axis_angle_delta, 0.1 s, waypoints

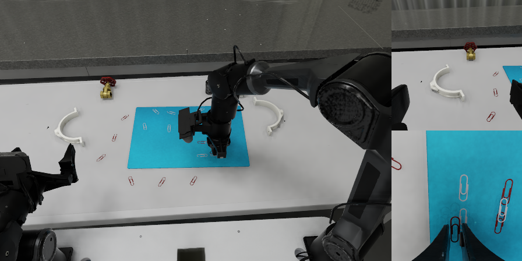R 256 -73 38, -3 -1 -100, 100 1 -3, 8. L 181 295 150, 98 4 -19, 3 -100 -4, 100. Camera -148 -5 596, 64 -2 -76, -4 -100 0

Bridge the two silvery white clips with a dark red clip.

right position: 0.5 1.4 0.9; rotation: 0.30 -0.50 -0.81 2.8; gripper: 0.0
left position: 0.0 0.0 0.0
